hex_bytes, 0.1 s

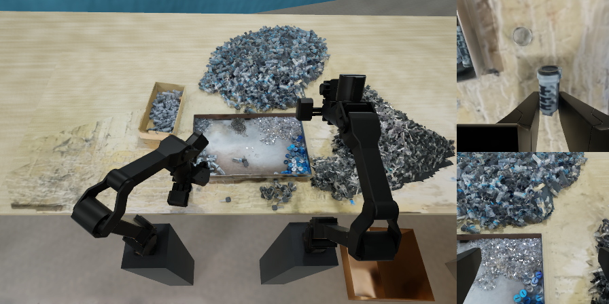R 294 622 528, 1 63 78, 100 -2 1, 86. L -134 844 350, -3 100 -2, -12 -3 -99, 11. Camera 906, 1 87 50, 100 -2 0

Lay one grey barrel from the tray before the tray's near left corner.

8008008008008008000007D48558278017FD7C4FFF
